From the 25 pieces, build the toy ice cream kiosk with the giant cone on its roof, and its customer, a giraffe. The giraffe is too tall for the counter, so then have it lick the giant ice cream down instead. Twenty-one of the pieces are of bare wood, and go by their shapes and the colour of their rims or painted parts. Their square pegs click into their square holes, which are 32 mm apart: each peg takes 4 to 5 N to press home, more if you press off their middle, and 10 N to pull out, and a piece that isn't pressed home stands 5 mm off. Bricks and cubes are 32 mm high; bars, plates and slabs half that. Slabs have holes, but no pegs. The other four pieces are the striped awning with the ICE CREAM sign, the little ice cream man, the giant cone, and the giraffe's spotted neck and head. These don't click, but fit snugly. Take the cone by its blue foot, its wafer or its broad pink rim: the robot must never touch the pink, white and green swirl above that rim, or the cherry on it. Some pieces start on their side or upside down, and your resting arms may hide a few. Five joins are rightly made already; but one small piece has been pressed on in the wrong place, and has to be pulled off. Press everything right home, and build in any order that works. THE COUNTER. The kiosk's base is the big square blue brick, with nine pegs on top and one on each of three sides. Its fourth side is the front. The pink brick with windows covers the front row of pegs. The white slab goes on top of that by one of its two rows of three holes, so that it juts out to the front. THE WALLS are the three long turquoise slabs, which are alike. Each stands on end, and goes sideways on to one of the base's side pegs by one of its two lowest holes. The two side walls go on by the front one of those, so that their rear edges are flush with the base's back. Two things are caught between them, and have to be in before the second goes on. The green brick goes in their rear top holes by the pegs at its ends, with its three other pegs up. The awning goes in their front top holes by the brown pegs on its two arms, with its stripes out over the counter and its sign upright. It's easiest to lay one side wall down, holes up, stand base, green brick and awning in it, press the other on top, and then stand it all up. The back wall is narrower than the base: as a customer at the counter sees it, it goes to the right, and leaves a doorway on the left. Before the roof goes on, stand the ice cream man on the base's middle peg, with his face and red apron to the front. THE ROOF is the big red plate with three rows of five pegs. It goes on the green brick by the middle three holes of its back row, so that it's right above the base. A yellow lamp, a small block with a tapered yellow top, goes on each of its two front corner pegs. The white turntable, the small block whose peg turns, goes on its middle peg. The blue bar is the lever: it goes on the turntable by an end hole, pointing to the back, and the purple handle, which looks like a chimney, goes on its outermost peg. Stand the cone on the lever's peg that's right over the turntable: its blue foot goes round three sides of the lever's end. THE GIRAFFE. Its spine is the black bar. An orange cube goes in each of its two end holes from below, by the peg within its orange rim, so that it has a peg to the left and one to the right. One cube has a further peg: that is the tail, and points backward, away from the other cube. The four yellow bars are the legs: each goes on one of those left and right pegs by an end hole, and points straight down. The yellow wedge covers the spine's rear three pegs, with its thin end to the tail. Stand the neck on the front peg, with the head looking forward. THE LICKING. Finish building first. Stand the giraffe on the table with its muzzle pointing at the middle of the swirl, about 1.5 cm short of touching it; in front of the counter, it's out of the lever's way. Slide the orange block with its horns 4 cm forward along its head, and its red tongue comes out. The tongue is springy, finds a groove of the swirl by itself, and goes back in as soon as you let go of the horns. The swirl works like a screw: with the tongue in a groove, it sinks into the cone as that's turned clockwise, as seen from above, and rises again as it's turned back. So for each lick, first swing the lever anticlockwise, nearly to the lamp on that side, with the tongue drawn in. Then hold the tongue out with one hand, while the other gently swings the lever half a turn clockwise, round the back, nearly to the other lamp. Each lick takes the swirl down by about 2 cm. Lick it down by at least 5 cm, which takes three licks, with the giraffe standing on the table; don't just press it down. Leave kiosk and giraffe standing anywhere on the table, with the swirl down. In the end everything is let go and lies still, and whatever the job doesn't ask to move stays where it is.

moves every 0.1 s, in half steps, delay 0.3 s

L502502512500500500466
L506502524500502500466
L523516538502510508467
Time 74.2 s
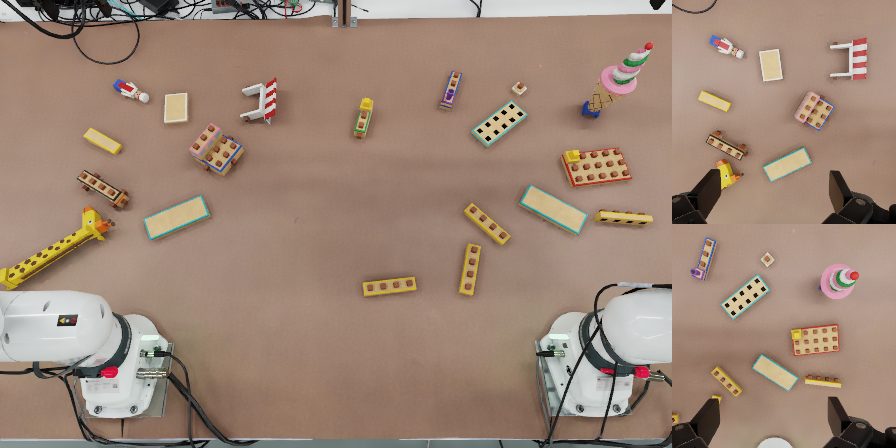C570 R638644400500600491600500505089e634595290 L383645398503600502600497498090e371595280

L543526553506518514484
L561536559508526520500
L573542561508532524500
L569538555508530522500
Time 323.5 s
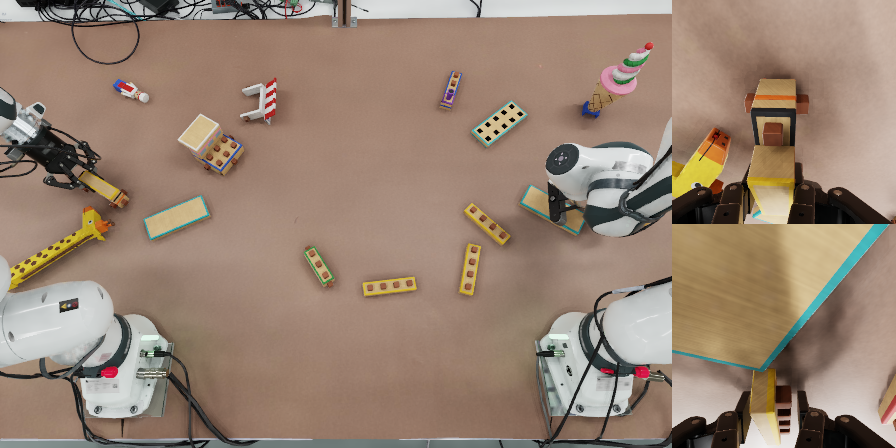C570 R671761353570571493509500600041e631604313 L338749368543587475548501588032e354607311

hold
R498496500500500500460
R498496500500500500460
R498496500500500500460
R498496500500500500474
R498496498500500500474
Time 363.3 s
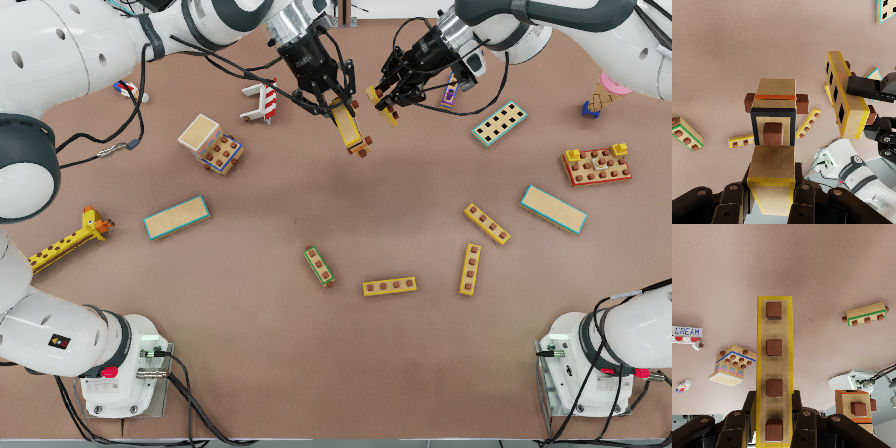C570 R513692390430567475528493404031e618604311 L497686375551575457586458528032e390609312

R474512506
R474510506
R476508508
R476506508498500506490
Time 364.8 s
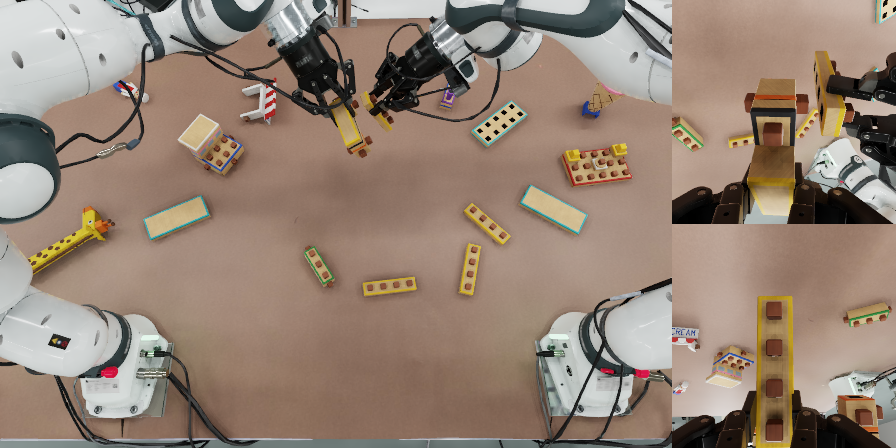C570 R510695389430567475528493404031e616605312 L497686375551575457586458528032e390609312

R490498508
R490498506
R492498506
R492498506
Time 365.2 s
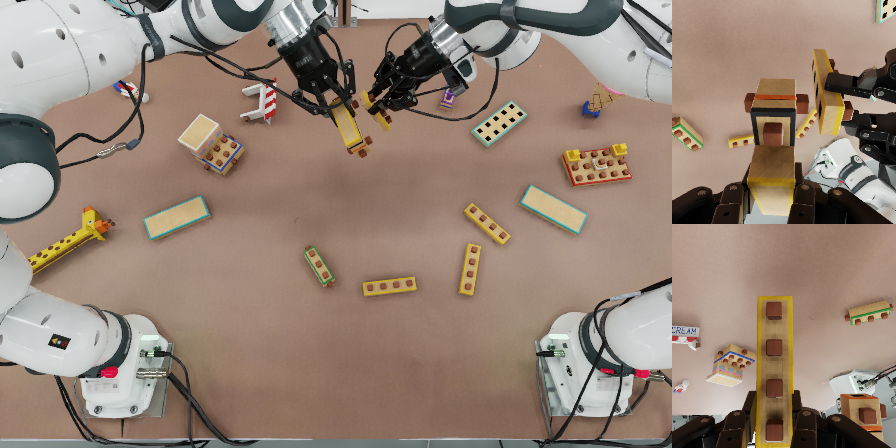C570 R509695390430567475528493404031e616606313 L497686375551575457586458528032e390609312

R494498506
R494498506
R496498506
R496498506
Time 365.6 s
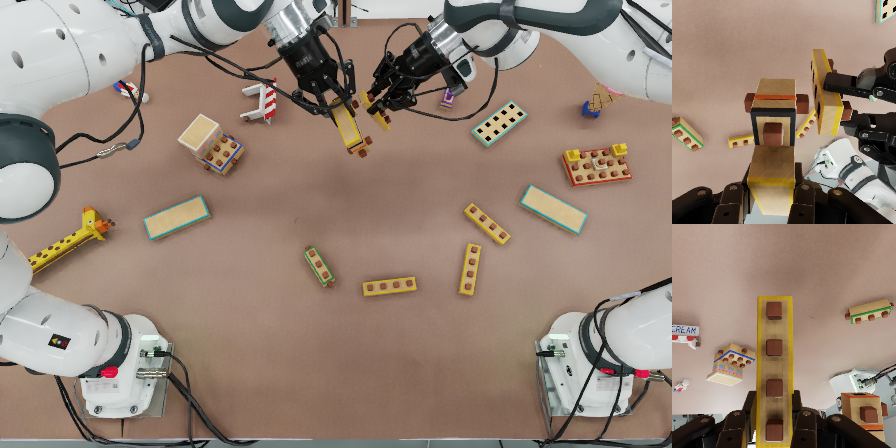C570 R509695390430566475528493404031e616606313 L497686375551575457586458528032e390609312

R498498504
hold
hold
hold
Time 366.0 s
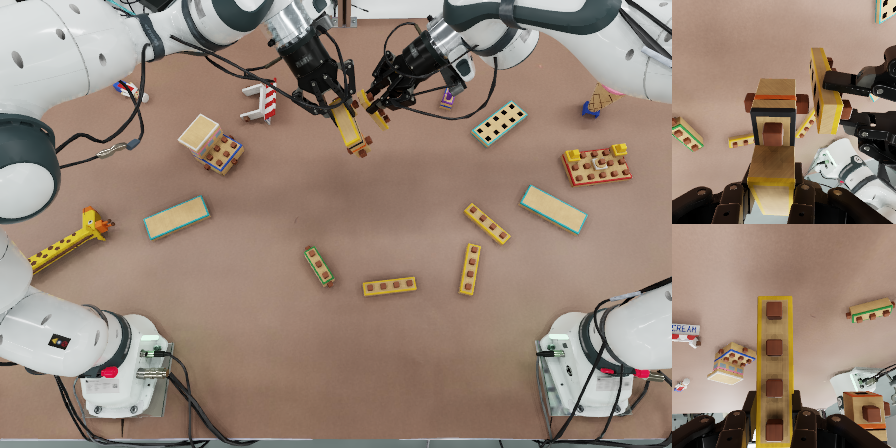C570 R508694390429566475528493404031e616606314 L497686375551575457586458528032e390609312

R498500504
R498504506500500504490
R498504506
R498504504
R498502504
R498502502
hold
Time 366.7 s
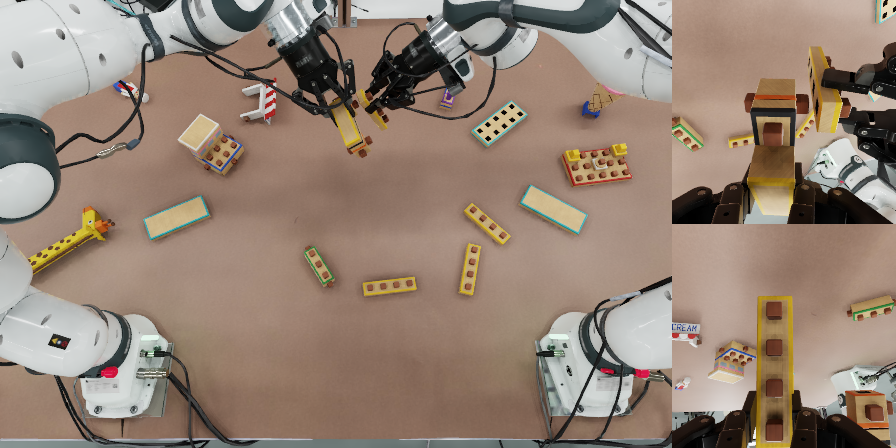C570 R508695391428565474527492404031e616606314 L497686375551575457586458528032e390609312

R498502502
R498502502
R496502502
R496502502
R496504502
R498504504
R498504504
R498502504
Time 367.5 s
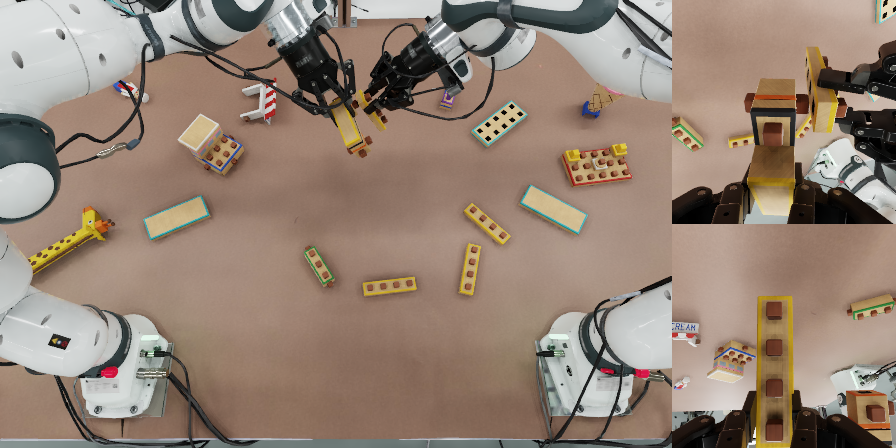C570 R507695390428565474528492404031e616607314 L497686375551575457586458528032e390609312

R498502504
R498502502
R498502502
R498502502
R498504502
R498504502
R498504502
hold
R498502502
hold
R498502500
R496502500
hold
R496502500
R496502500
R496504500
R494504500
R492504498 L500500500
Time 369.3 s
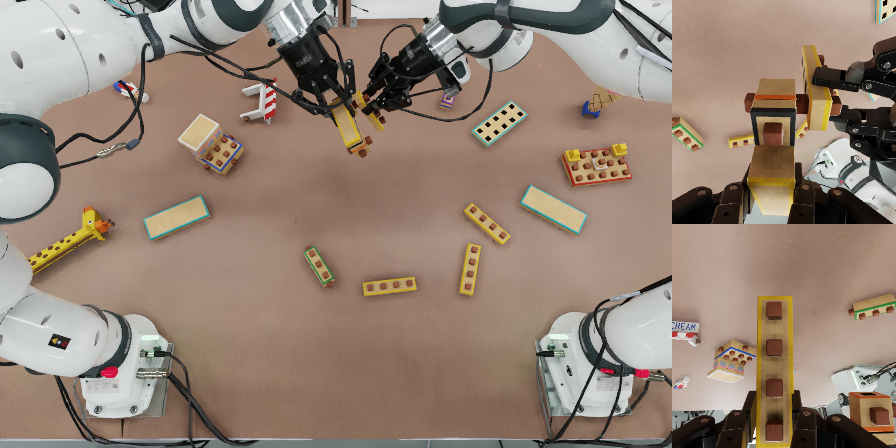C570 R506696390428565474528493404031e616607315 L497686375551575458586458528032e390609312

R490504498 L502498500
R490504498 L504498500
R490506498 L508496502
R488506498 L510494502
